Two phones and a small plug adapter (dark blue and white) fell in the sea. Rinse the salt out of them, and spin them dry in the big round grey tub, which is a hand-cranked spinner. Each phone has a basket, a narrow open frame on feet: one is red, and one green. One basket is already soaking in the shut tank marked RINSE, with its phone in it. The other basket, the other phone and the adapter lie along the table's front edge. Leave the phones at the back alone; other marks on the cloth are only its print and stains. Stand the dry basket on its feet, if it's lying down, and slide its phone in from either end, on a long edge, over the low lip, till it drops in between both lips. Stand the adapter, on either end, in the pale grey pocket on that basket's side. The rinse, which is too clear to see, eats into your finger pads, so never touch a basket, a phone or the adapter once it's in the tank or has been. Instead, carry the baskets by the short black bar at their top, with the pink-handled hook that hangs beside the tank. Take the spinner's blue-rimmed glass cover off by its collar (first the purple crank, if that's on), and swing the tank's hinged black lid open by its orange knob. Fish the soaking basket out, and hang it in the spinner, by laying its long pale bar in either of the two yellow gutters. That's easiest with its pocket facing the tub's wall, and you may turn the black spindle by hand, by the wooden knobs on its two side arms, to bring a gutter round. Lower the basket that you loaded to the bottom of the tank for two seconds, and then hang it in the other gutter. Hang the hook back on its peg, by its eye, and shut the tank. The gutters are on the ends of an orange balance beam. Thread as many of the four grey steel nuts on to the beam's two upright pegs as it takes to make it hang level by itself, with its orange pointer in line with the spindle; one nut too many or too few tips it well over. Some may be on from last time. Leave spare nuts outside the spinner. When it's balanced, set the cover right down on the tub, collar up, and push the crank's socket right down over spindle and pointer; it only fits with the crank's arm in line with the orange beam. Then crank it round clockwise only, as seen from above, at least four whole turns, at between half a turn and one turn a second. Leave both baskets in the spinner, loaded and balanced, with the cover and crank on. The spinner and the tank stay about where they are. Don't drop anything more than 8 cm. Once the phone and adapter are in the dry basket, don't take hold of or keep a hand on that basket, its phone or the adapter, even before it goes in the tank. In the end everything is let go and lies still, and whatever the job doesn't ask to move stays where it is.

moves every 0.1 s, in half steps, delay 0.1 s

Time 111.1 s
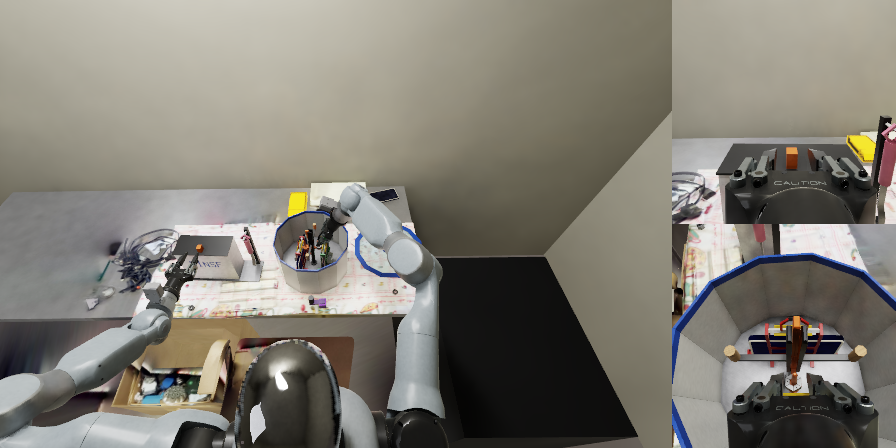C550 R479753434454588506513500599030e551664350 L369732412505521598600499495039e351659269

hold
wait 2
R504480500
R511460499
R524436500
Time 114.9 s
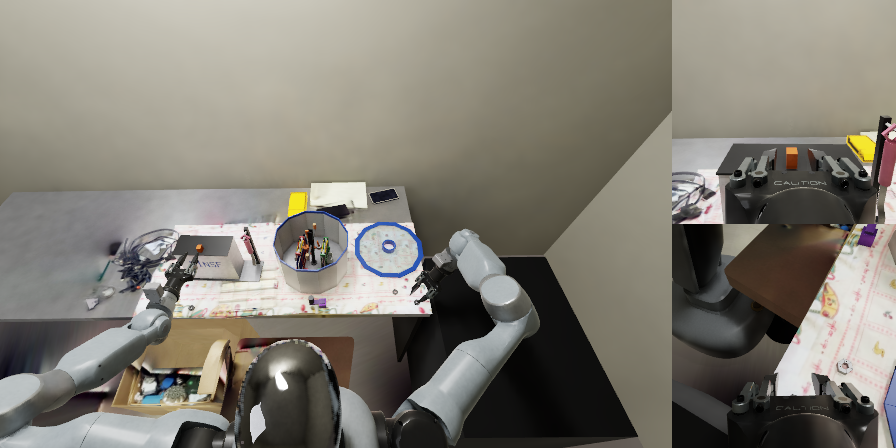C550 R572779384453585476456501590041e601671325 L369732412505521598600499495039e351659269

hold
R496498506503510501500
R494498510503522501500
R490496511500538500500
R485494516500548500500
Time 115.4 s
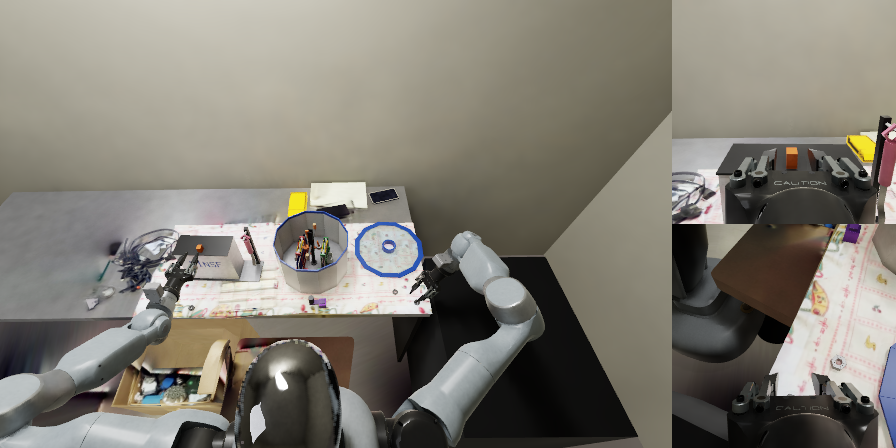C550 R571779386451585482467500594041e603670322 L369732412505521598600499495039e351659269

R482492518501552502500
R481492516501554502500
R478492515501552502500
R476492516501552502500
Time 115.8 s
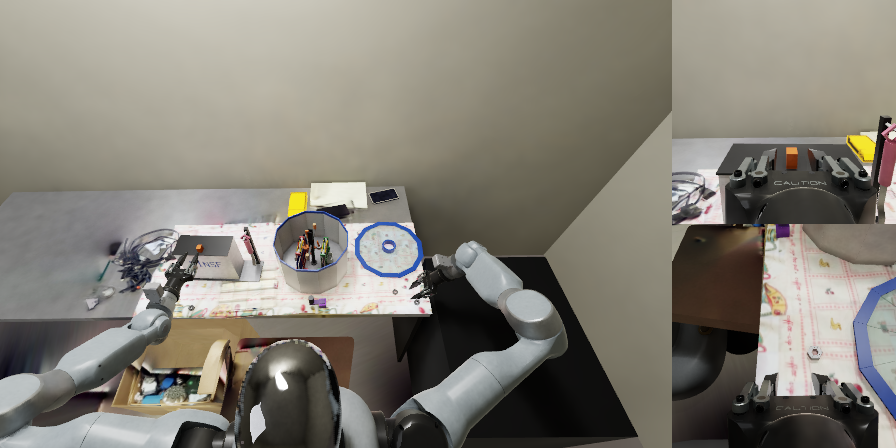C550 R569778390448586503506500600041e610667312 L369732412505521598600499495039e351659269

R477492513501550502500
R479492512501548502500
R475504512501536502500
R472514511501524502500
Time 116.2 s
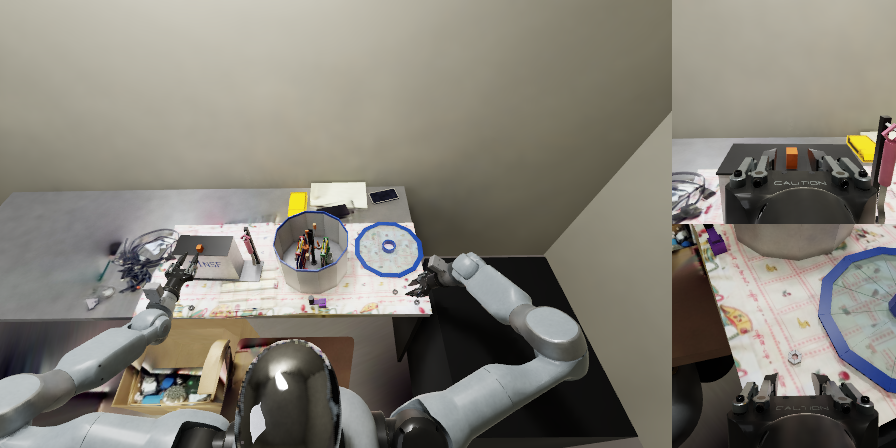C550 R566778394453585522542500591041e615667303 L369732412505521598600499495039e351659269

R465542514499510503500
R459566517
R467560515e480524543
R481542511e488522526
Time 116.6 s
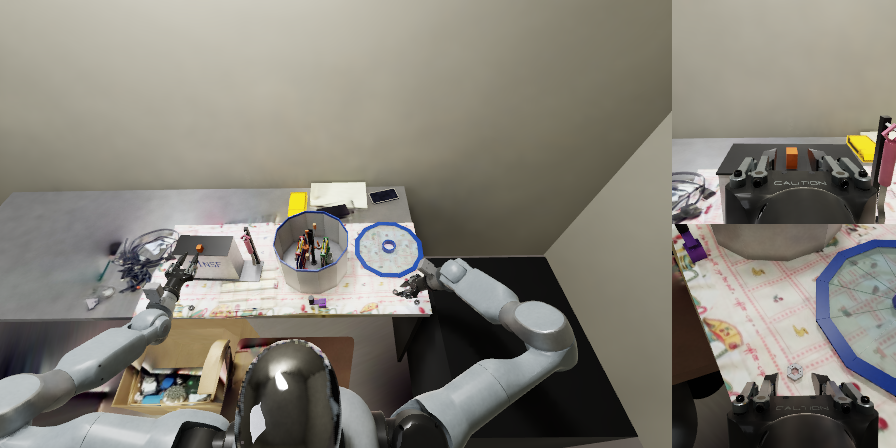C550 R559787398453585525548500588041e613669308 L369732412505521598600499495039e351659269

R493520508502502499460
R495504504502502499460
R498498501501500502469
R498498501501500502480
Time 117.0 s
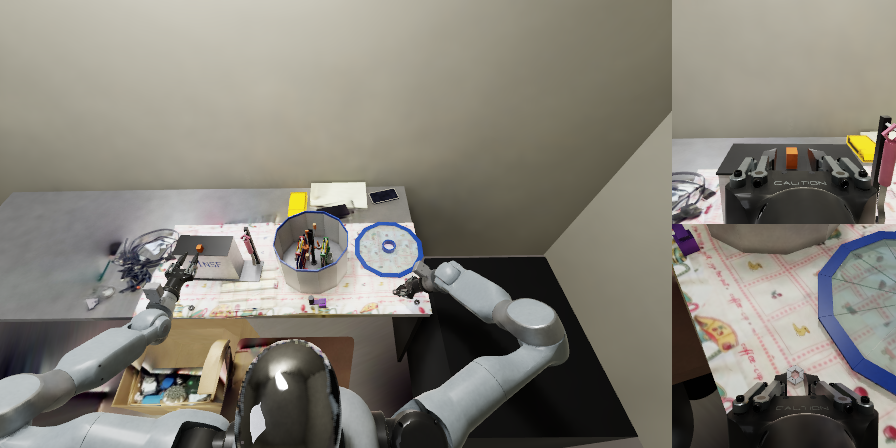C550 R557791399454585526549500587021e612672311 L369732412505521598600499495039e351659269

R501498502500500500480
R499498503500500500480
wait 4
R498470501
R496444502
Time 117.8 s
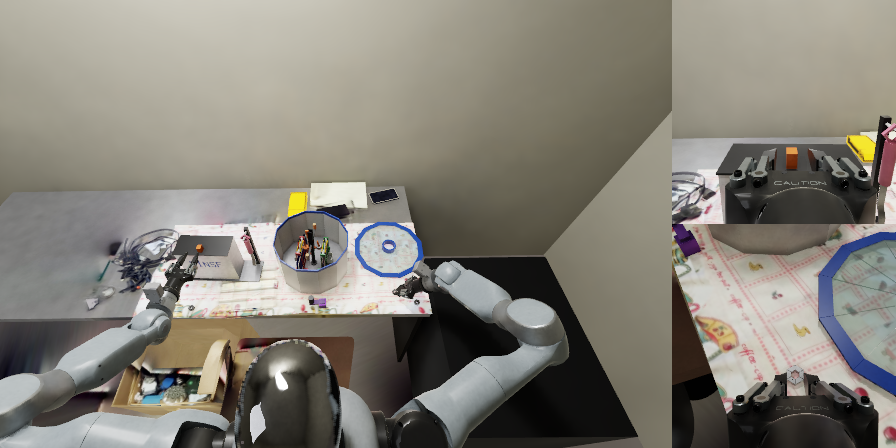C550 R557790398454585525548500588021e612671311 L369732412505521598600499495039e351659269

R467416518502496499490
R439404529502492499490
R415392540502488499490
R415392540502488499490
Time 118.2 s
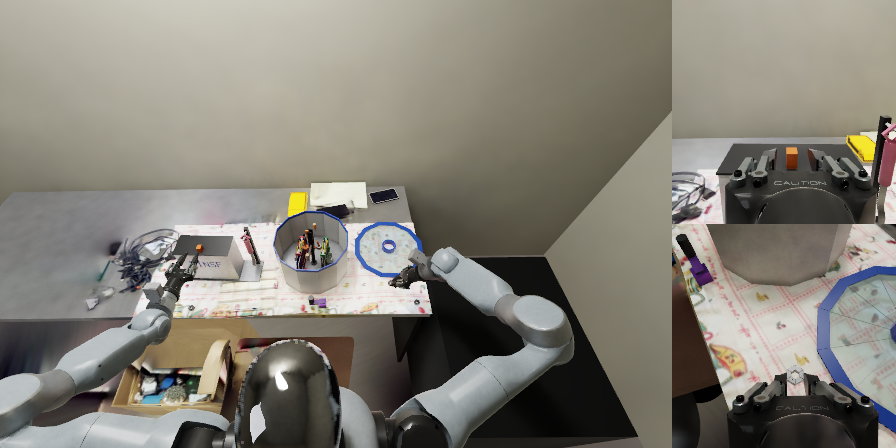C550 R550774402454586523546500589021e611665311 L369732412505521598600499495039e351659269

R413390541502488499490
R416392542501488497490
R411398546501486497490
R409404550502488499490
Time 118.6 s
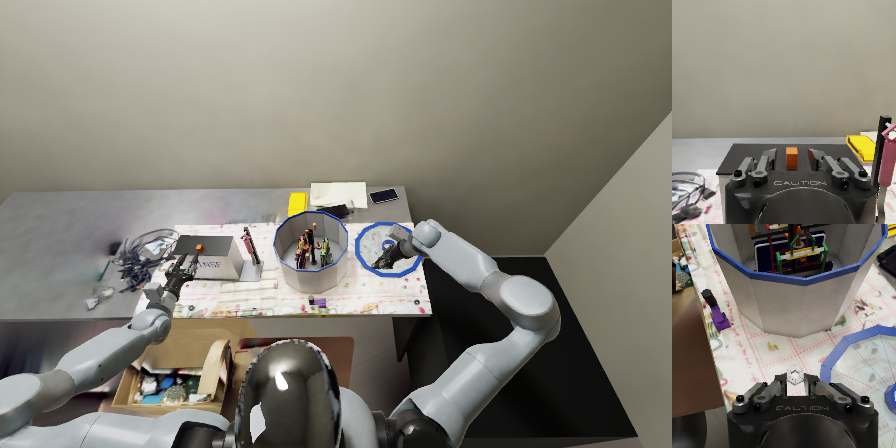C550 R532753409453586518537501593021e602657319 L369732412505521598600499495039e351659269

R400426554501488497490
R391446559501484497490
R382478560501484497490
R381502563501484497490
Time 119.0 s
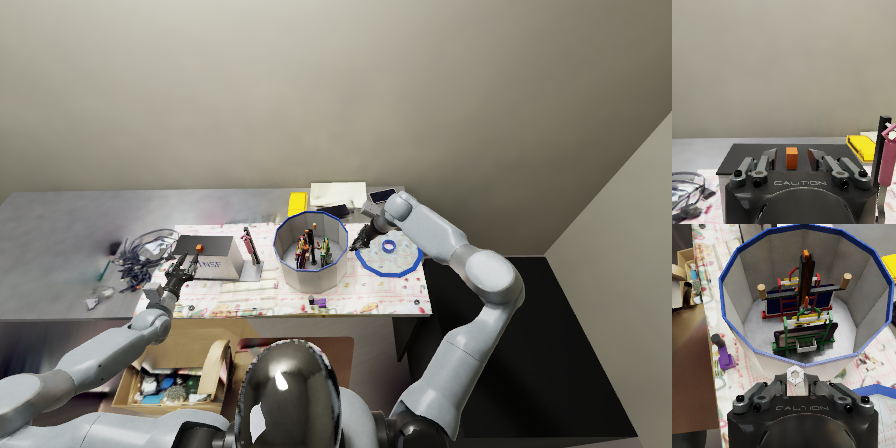C550 R509740419453587513527500596021e584651332 L369732412505521598600499495039e351659269

R384518559500484496490e369520573
R389522559501486497490e364534564
R422518550501490497490
R449514537499494498490
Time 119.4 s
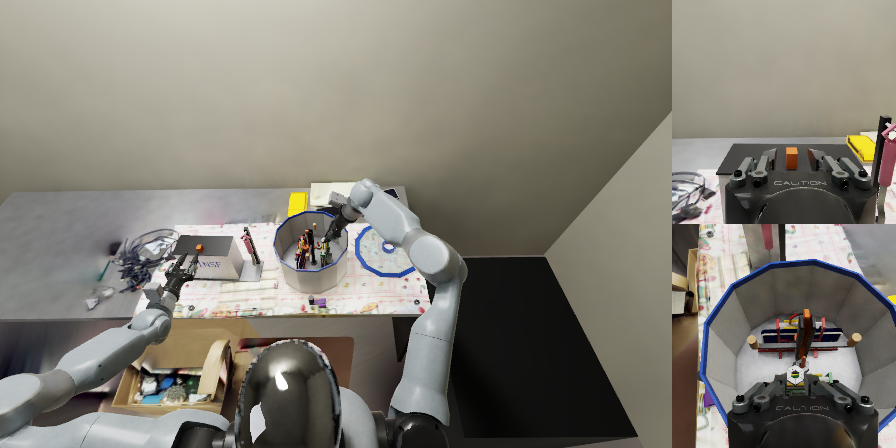C550 R485742429453588506515500599021e560655346 L369732412505521598600499495039e351659269

R481506525
R497502512
R507500506
R505502502
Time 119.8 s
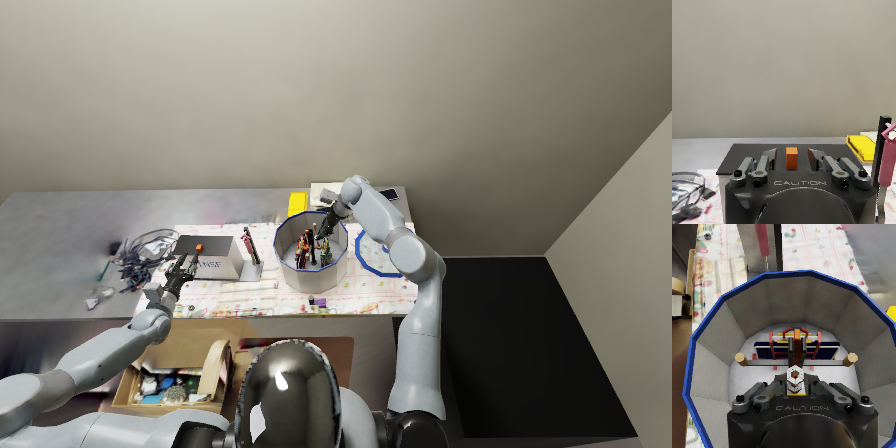C550 R480743433453588505513501599021e551659349 L369732412505521598600499495039e351659269

R503502501
R503502501
R504502500
R504502500
R503502501
hold
R503502501
R504502500
R504502500
R502502499
hold
R498510501
R495520503
R495524503
R496522502
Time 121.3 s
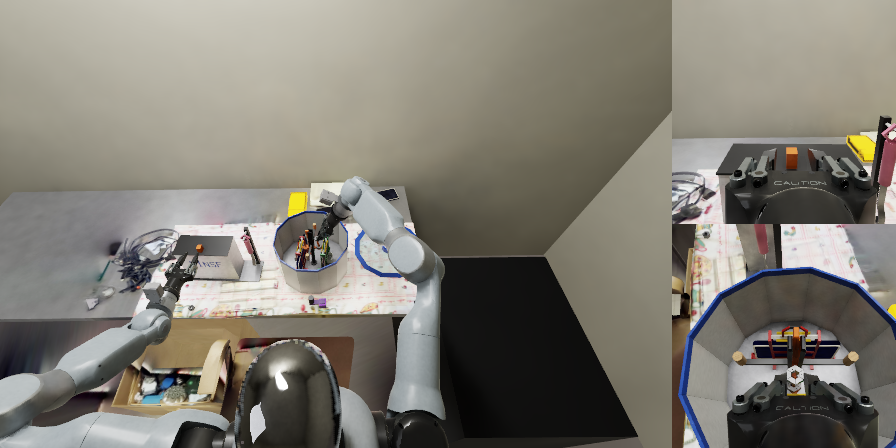C550 R480746433454588505513501599021e551660349 L369732412505521598600499495039e351659269

R501518502
R503518501
R503518501
R504518500
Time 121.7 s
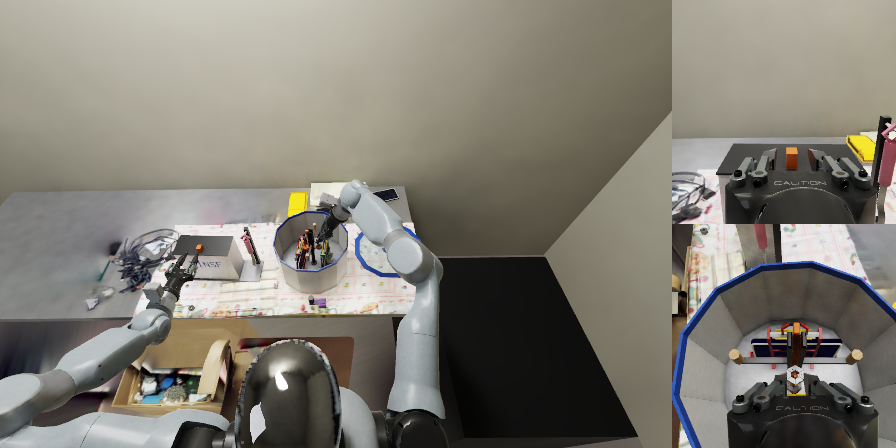C550 R479749434453588506513501599021e550662350 L369732412505521598600499495039e351659269

R504518500e513516500
R504518500e514518502
R500510500
hold
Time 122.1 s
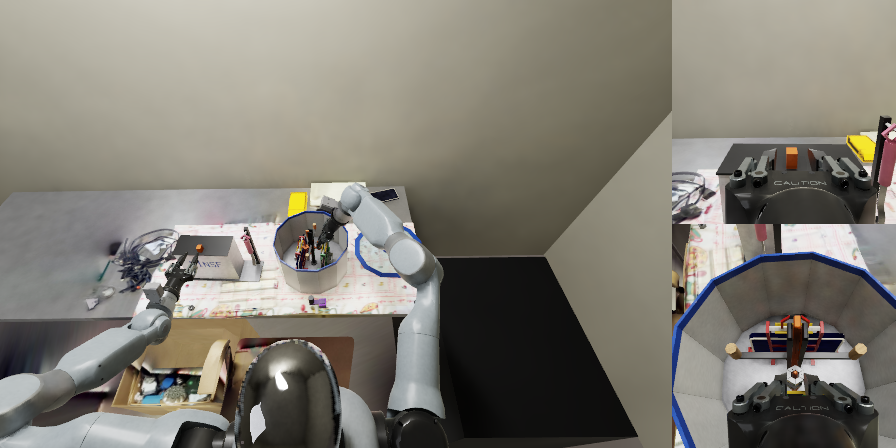C550 R480753433454588505513501599021e552665350 L369732412505521598600499495039e351659269

hold
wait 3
R502500499502500499514
R502500499502500499512
R499498498500500500510
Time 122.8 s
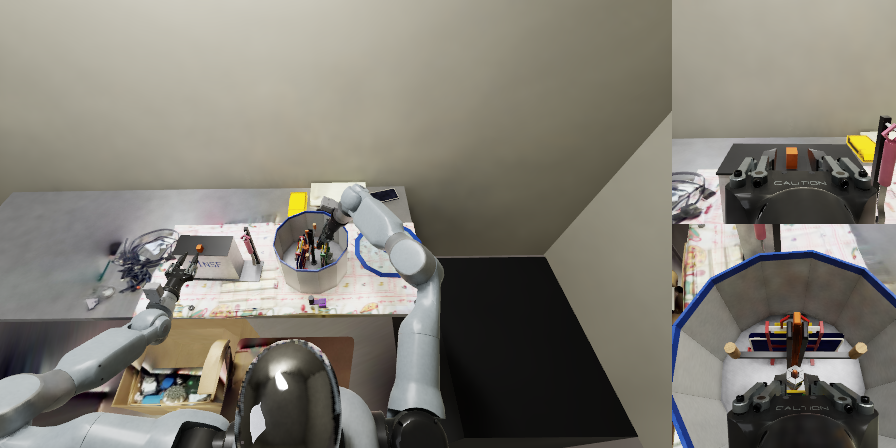C550 R480753434454589506513500599025e552665350 L369732412505521598600499495039e351659269

hold
hold
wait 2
R504478500
R511458499
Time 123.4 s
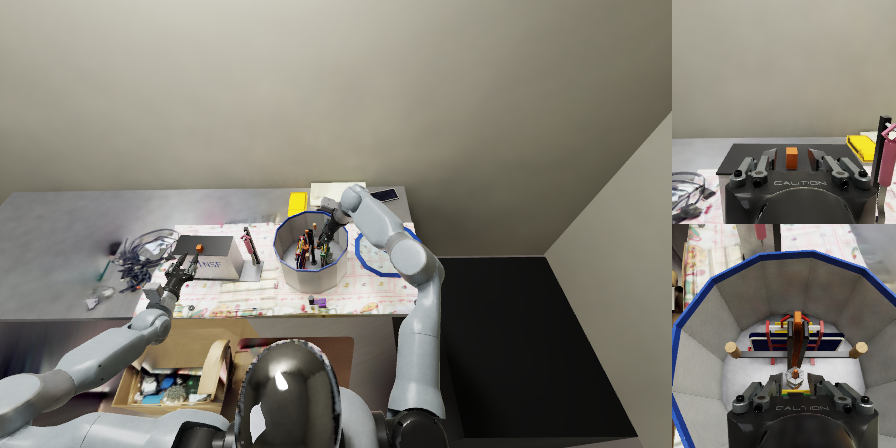C550 R480752433454589506513500599031e553664350 L369732412505521598600499495039e351659269

R524436500
R533426495
R536432496
R533446495
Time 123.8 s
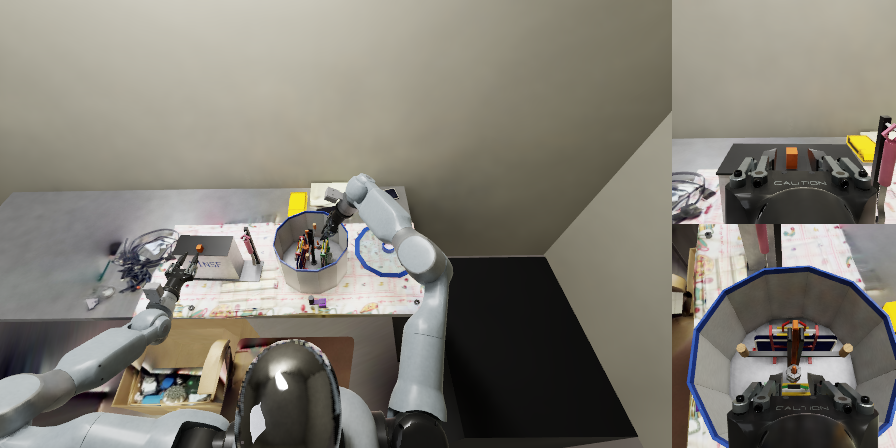C550 R484741433454588506513500599031e555659348 L369732412505521598600499495039e351659269

R520476495
R508494498
R501504497
R501504497
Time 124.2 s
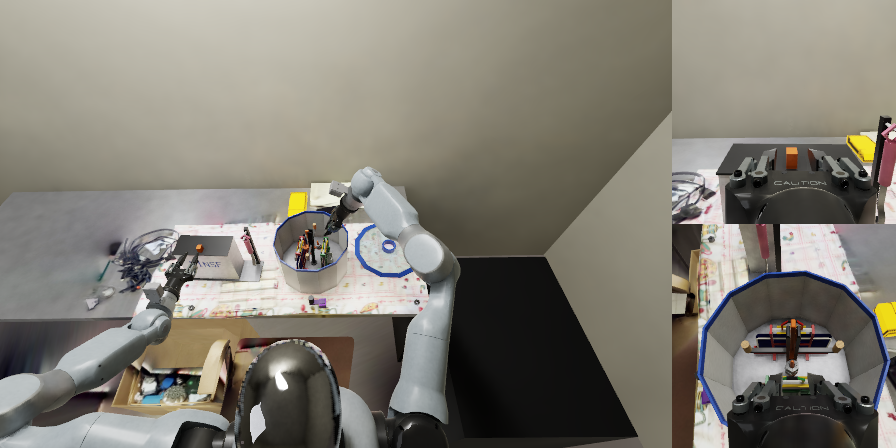C550 R488734433454588506513500599031e560655346 L369732412505521598600499495039e351659269

R501504497
R502504499
R502504499
R502504499
R501504497
R501504497
R502504499
R504504498
R502504499
R502504499
R502504499
R501506497
R501506497
R501504497
R502504499
R502504499
R502504499
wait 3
R523506489500502500500
R547508478501506502500
R582508459501510502500
R600510444499510503500
R609516435499512503500
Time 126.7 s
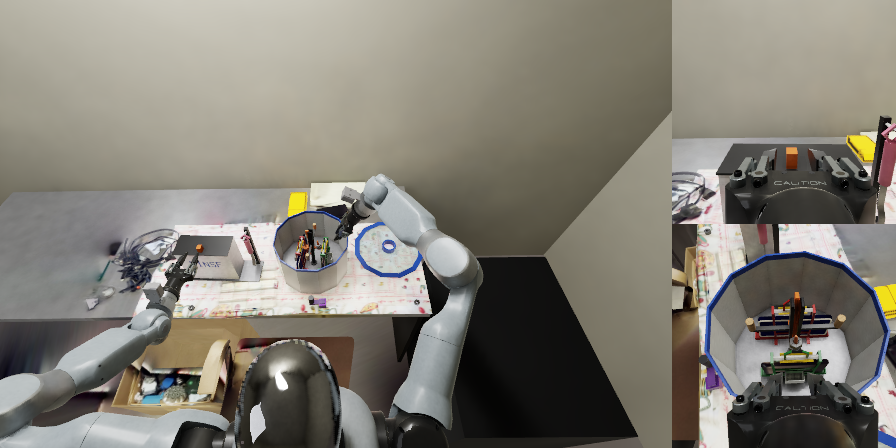C550 R501737427453588509519499598031e572653340 L369732412505521598600499495039e351659269

R609518435501512502500
R607522432499512503500
R608526433499512503500
R608536438501512502500
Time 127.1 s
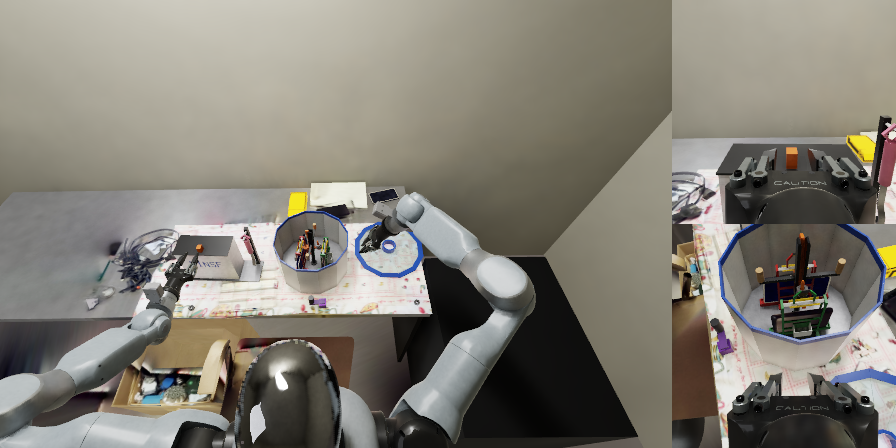C550 R524741415453587514528500596031e594652325 L369732412505521598600499495039e351659269

R604542440502512504500
R601550441500512504500e563522423
R600556444499512503500e553526426
R599564447501510502506
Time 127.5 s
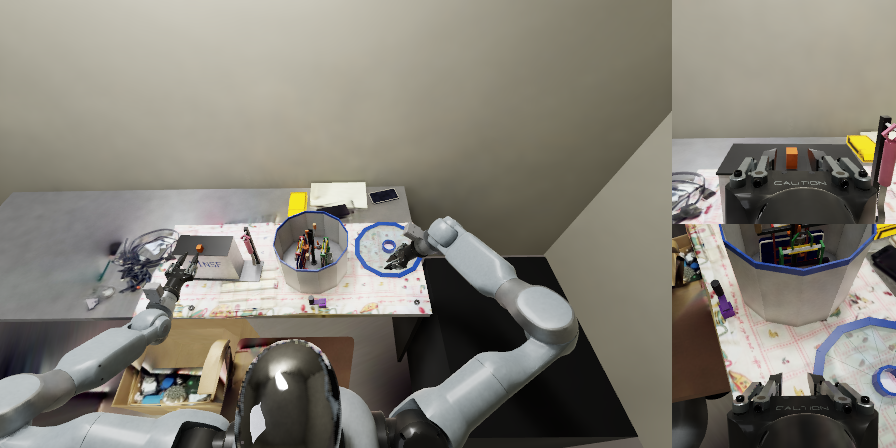C550 R547751404453586519537500593031e610657309 L369732412505521598600499495039e351659269

R595568448502512504506
R595572448499512503507
R593574449499512503500
R592572452501512502505
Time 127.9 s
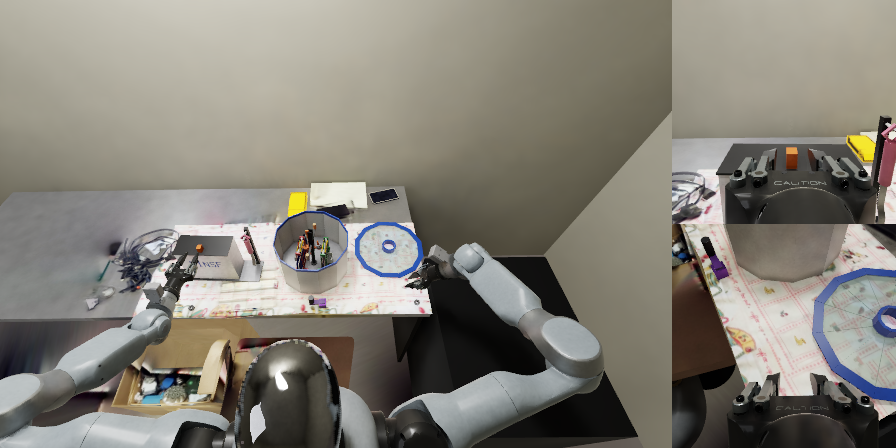C550 R567765393454586523544500590038e618665295 L369732412505521598600499495039e351659269

R593572454501512502500
R569552467501508502500
R551536476500506500500
R523514492
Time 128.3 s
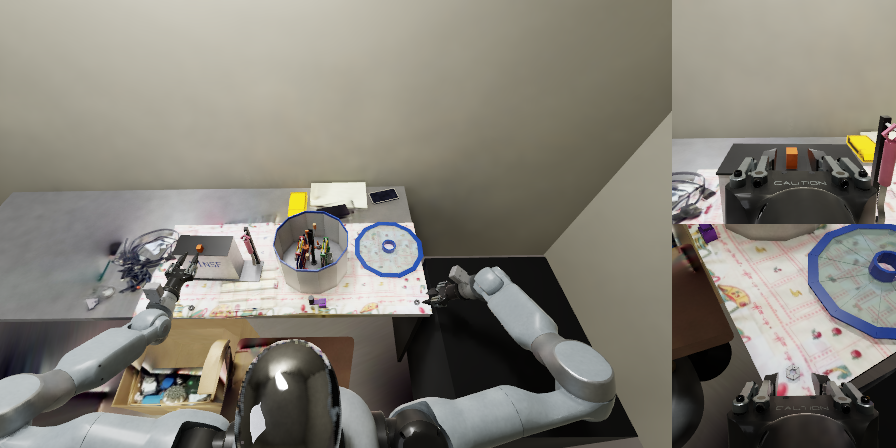C550 R583777385455585526550500587042e622671286 L369732412505521598600499495039e351659269

R510506498
hold
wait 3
R490514507501494502500
R478530510501488502500
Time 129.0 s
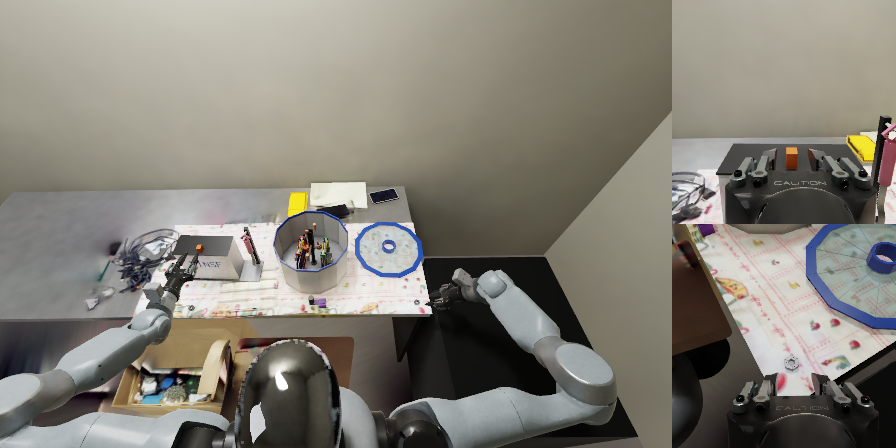C550 R584779384454585527550500587042e622672286 L369732412505521598600499495039e351659269

R473546513497484499500
R470554512497484499500
R480546509499490498500
R489534505
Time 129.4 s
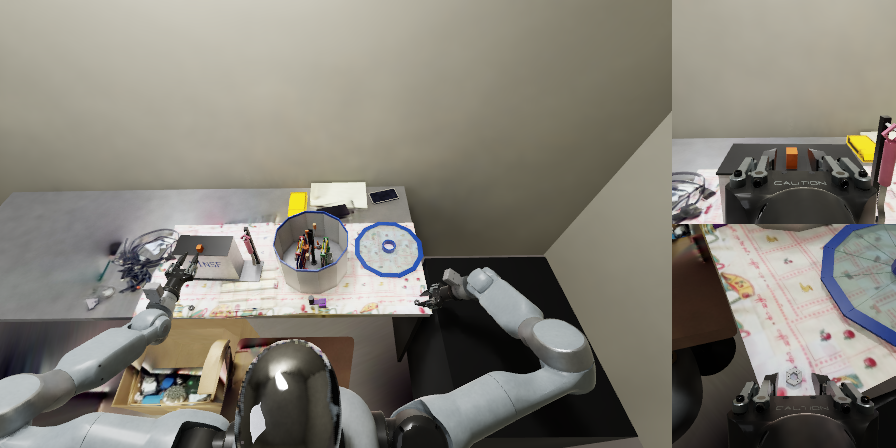C550 R578787387451585522541500591042e618671298 L369732412505521598600499495039e351659269

R495516503500500500460
R496504502500500500460
R501498502500500500469
R501498502500500500480
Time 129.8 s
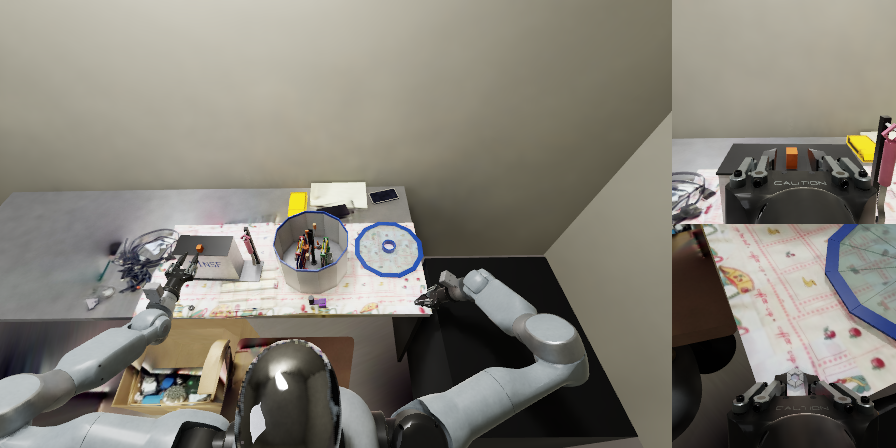C550 R577791388451585521540500592021e617671301 L369732412505521598600499495039e351659269

R500498500500500500480
R500498500500500500480
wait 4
R498474501
R496448502
R473430526500498500490
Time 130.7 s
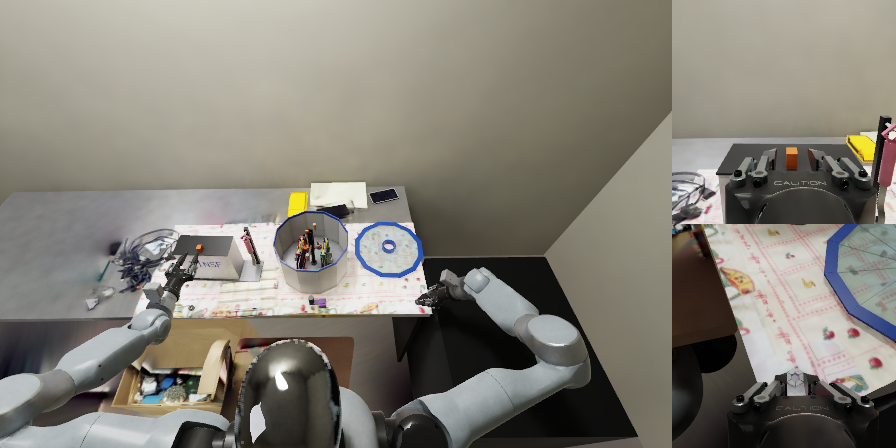C550 R578788387452585521540500592021e617670300 L369732412505521598600499495039e351659269

R448426545500496500490
R424420565502492499490
R418420570502492499490
R416418575502492499490
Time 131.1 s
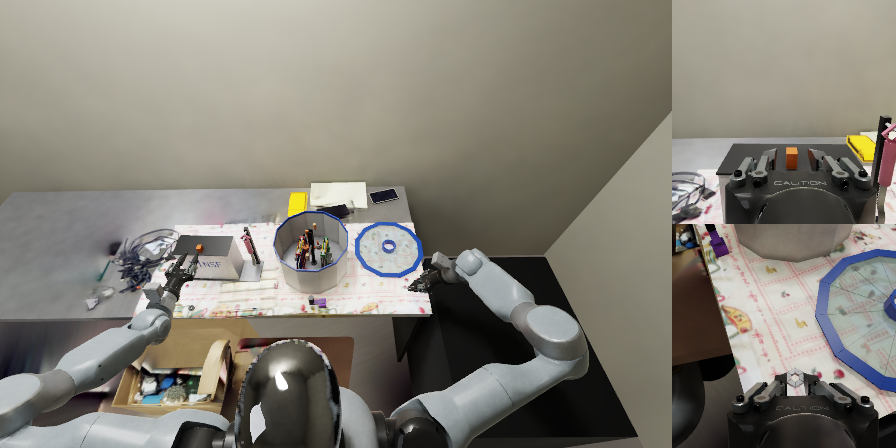C550 R567773397452585519537501593021e614665305 L369732412505521598600499495039e351659269

R421420575501494497490
R421420575501494497490
R418418574502492499490
R421422575502494499490
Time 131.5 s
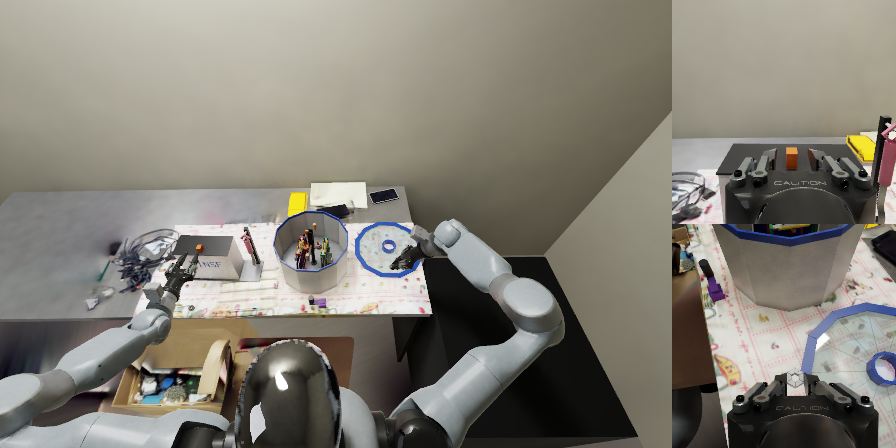C550 R549757411452586516532500595021e604658318 L369732412505521598600499495039e351659269

R419424576501494497490
R407438566499492498490
R397446562501492497490
R386468550501492497490
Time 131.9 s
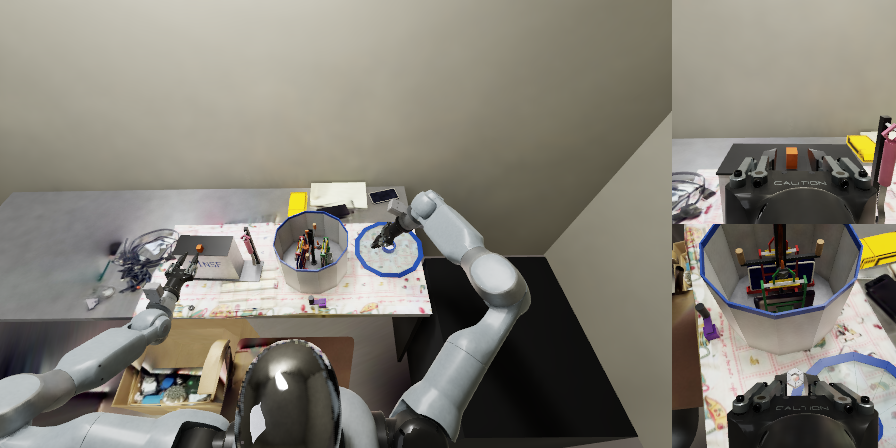C550 R530742425452587513527500596021e589654331 L369732412505521598600499495039e351659269

R377482540499490498490e416512555
R372504525498490496490
R370514520499490498490
R373520512499490498490
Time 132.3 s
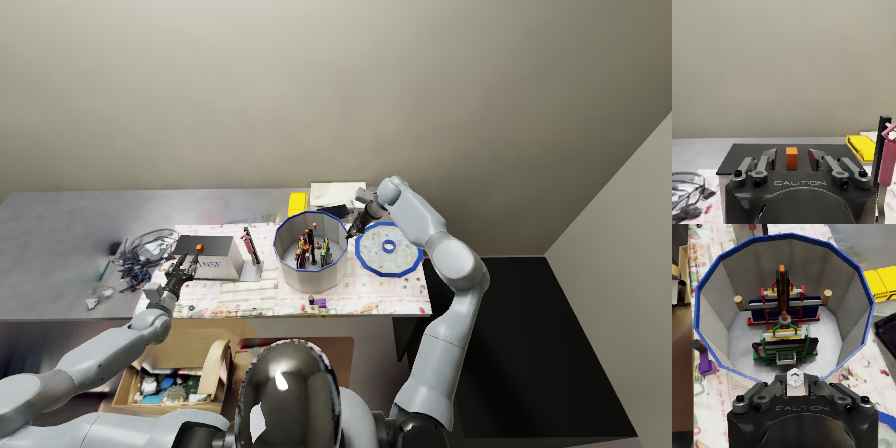C550 R505740432453588510520500598021e571655342 L369732412505521598600499495039e351659269

R381522510499490498490
R410518507499494498490
R436512506499496498490
R474506506
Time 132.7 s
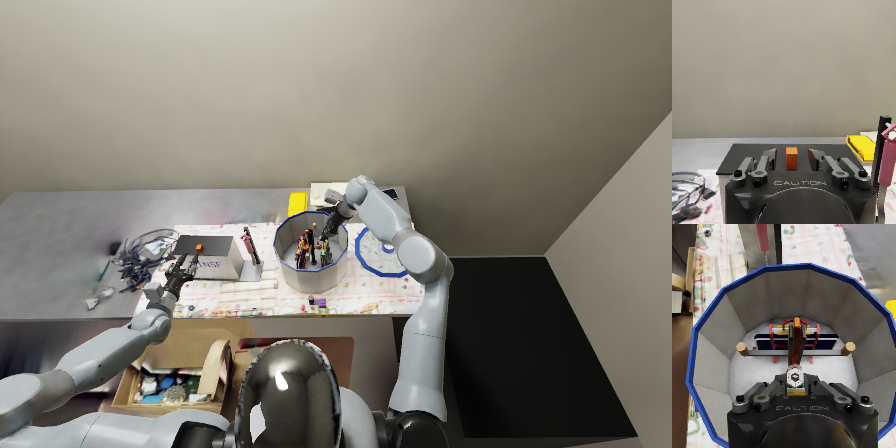C550 R483743433454588506513500599021e555659348 L369732412505521598600499495039e351659269

R491502504
R504502503
hold
hold
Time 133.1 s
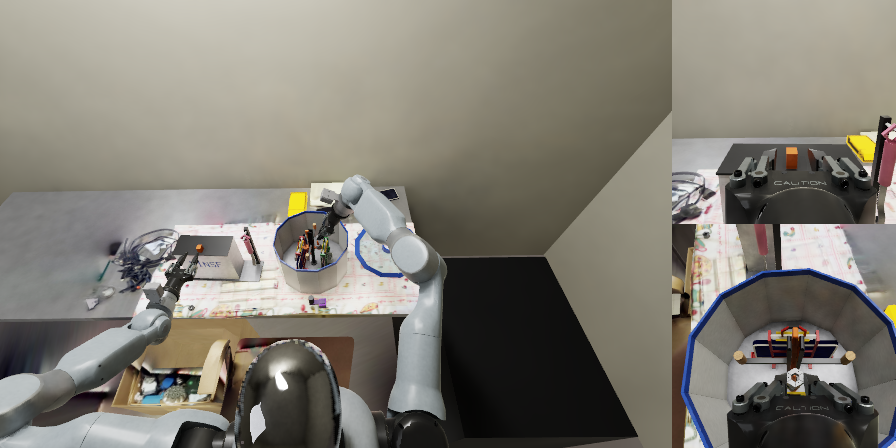C550 R481743434454589506513500599021e552660349 L369732412505521598600499495039e351659269

hold
R494510501
R487518502
R487522502
R489520501
R495518503
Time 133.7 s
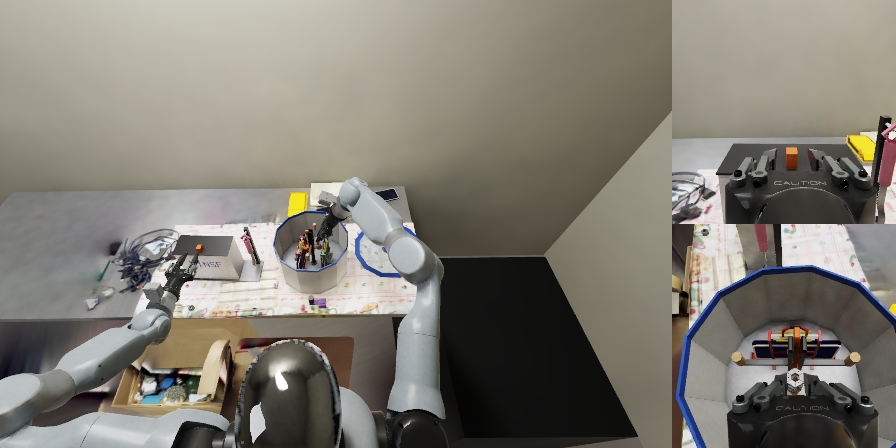C550 R479747434454589506513500599021e551662350 L369732412505521598600499495039e351659269

R496518502
R500516500
R500516500
R500516500e510518502
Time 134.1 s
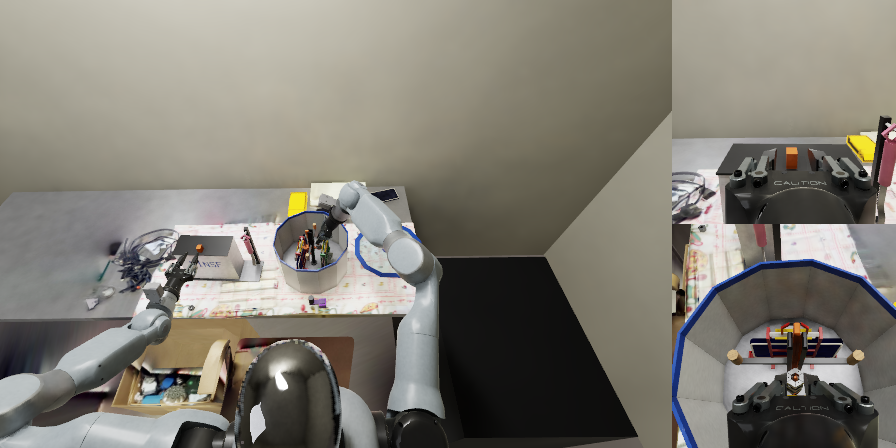C550 R479750434454589506513500599021e551664350 L369732412505521598600499495039e351659269

R502518499e510520502
R500510500
hold
hold
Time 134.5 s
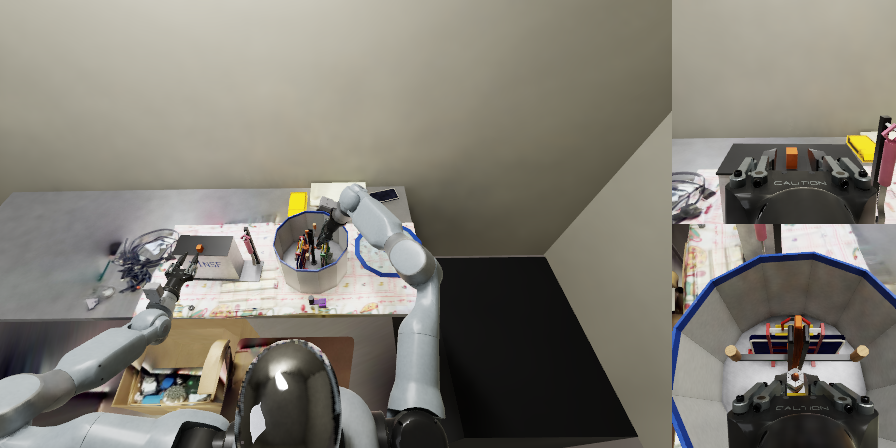C550 R479753433454589506513500599021e552666350 L369732412505521598600499495039e351659269

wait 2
R498498501501500502514
R498500501501500502512
R499500498500500500510
hold
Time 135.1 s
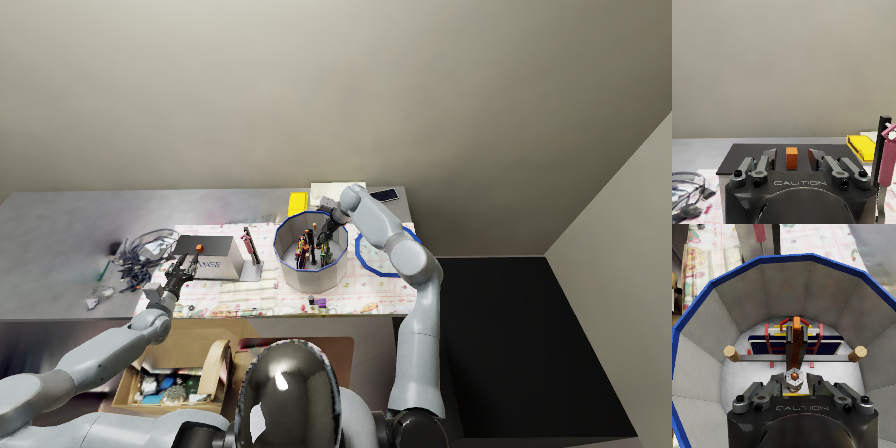C550 R479753434454588506513500599030e552666350 L369732412505521598600499495039e351659269

hold
hold
hold
R506480499
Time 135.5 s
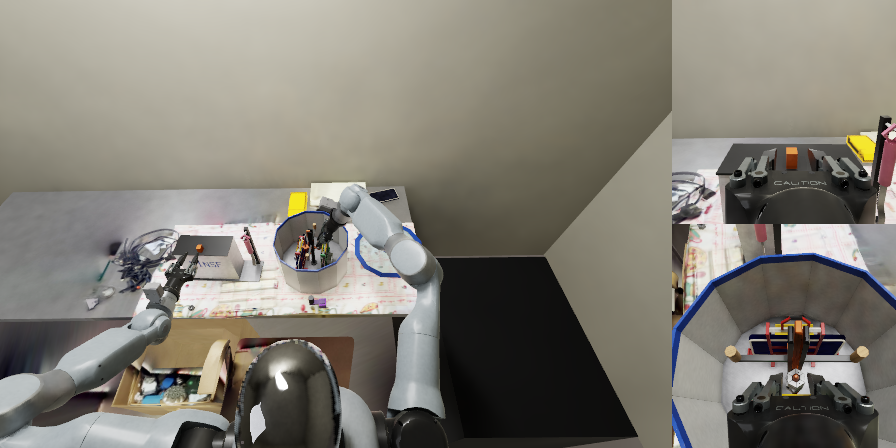C550 R479753434454588506513500599031e552666350 L369732412505521598600499495039e351659269

R511460499
R526436499
R534424497
R537432498
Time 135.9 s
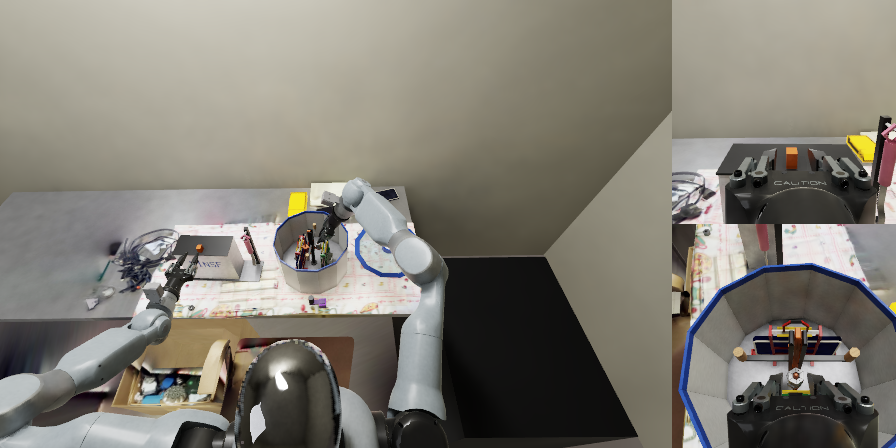C550 R482744433454588506513500599031e554662349 L369732412505521598600499495039e351659269

R532446498
R518474496
R506490499
hold
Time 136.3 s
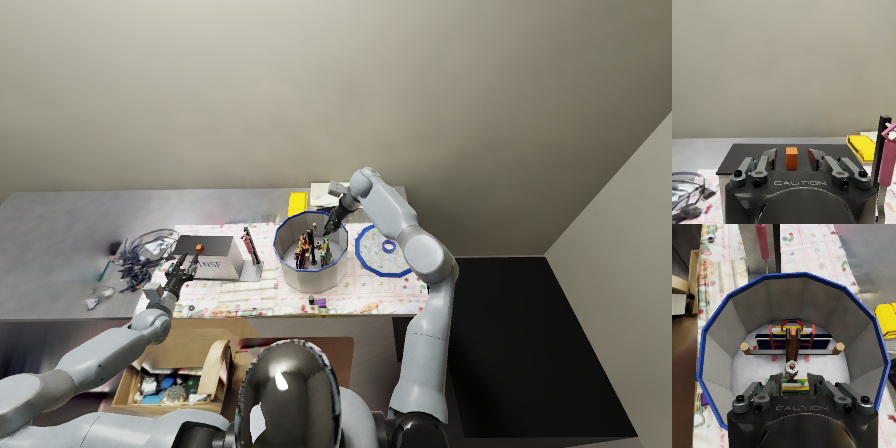C550 R487734433453588506513500599031e559656346 L369732412505521598600499495039e351659269

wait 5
R523504502501508502500
R547506506502518504500
R586504513503530507500
R603504511506538508500
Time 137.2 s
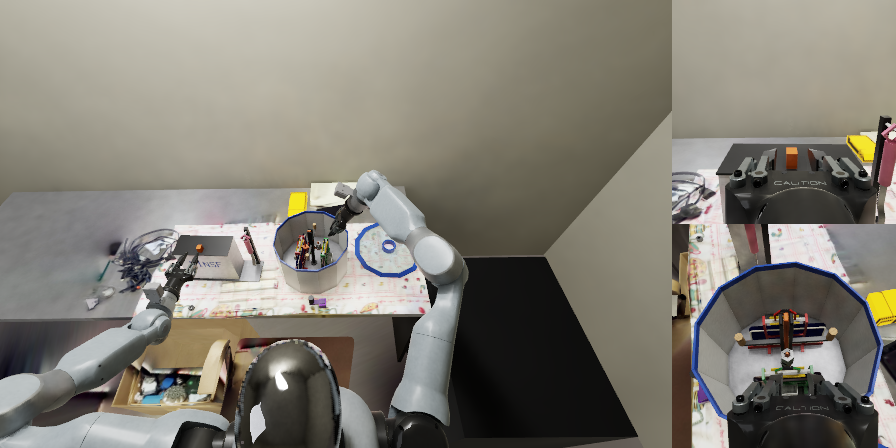C550 R494736434453588512523499597031e566656344 L369732412505521598600499495039e351659269

R617512509506542508507
R613518506504540509507
R610532508504540509513e580506449
R611544509504540509510e567510450
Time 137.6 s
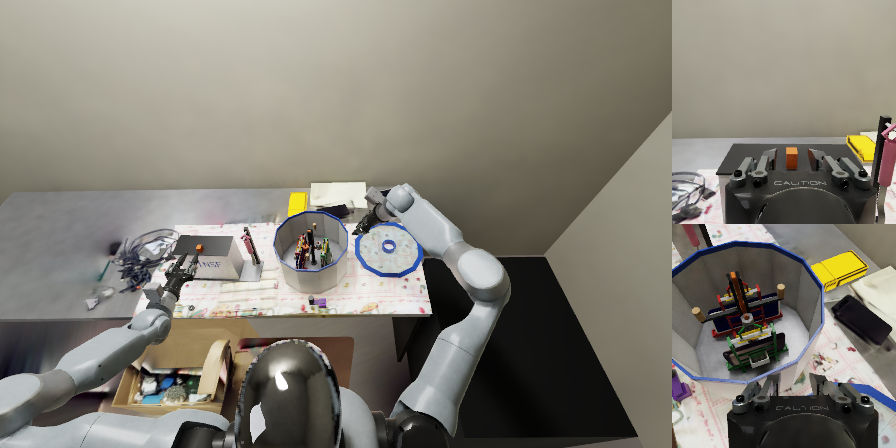C550 R519739438455584530552497586038e586658334 L369732412505521598600499495039e351659269

R607564507505538506515
R602572509505536506510
R592586503503534507521
R590584508503534507516
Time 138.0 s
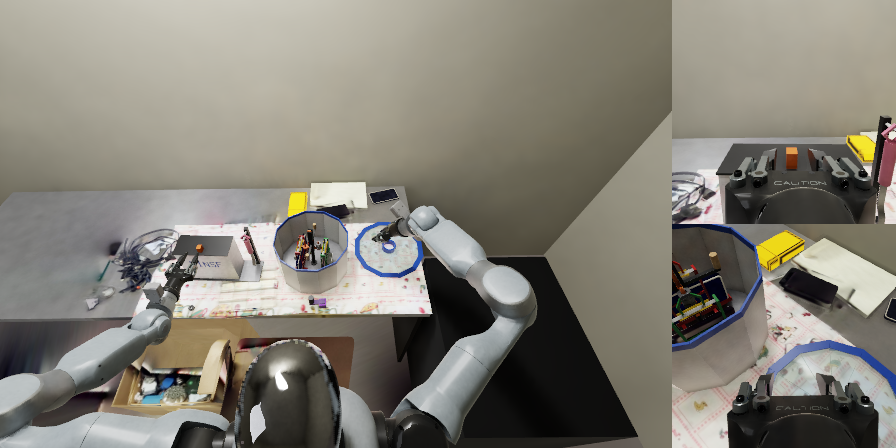C550 R541751441461580545573497568055e598663326 L369732412505521598600499495039e351659269

R588582507503532507524e521530483
R586578508503530507516e515526489
R571560506502522504516
R555546503501516502509
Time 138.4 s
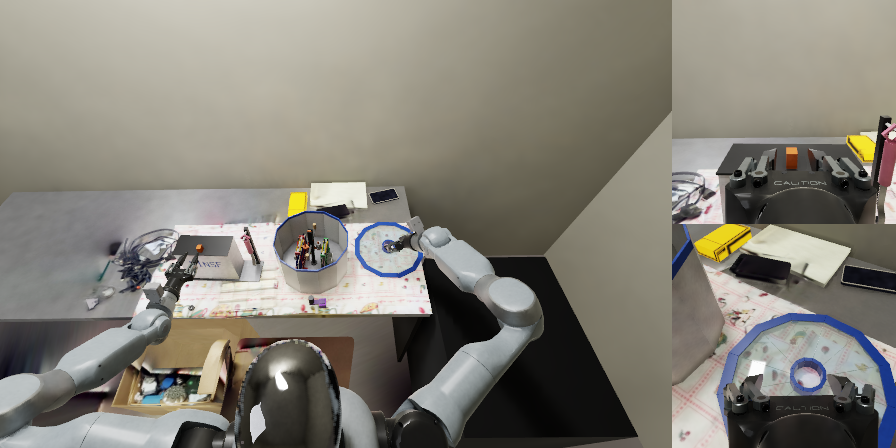C550 R558767442468577555586500550081e603670322 L369732412505521598600499495039e351659269

R525518506503508501505
R508506503
R502498504
R502498504
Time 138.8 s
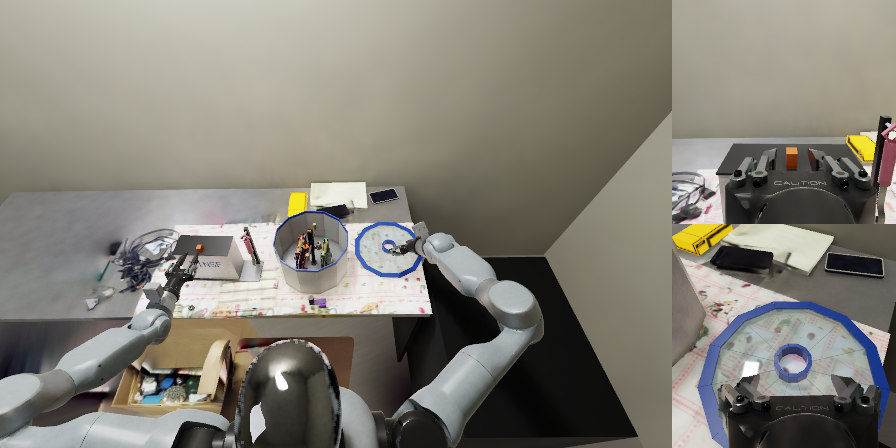C550 R562771443471577557589500546087e604672322 L369732412505521598600499495039e351659269

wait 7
R493520514
R484540527
R474564539
R472574549
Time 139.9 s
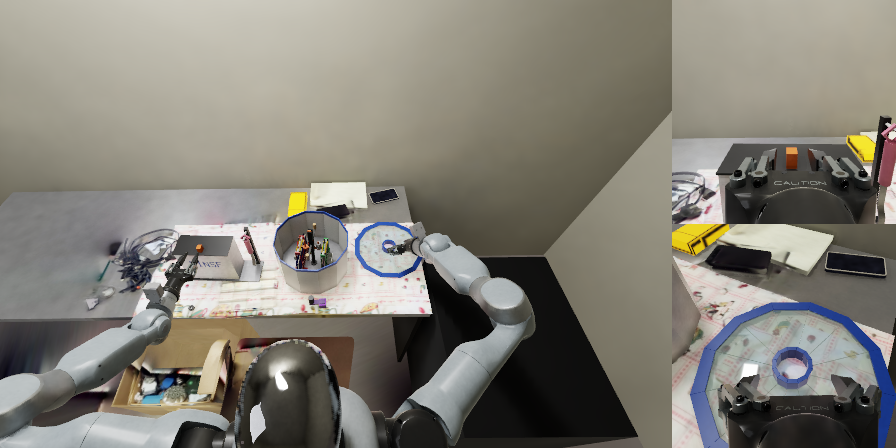C550 R560776447471576558589500546087e600675326 L369732412505521598600499495039e351659269

R480560538
R490540527
R501516517500502500460
R498506505500500500460
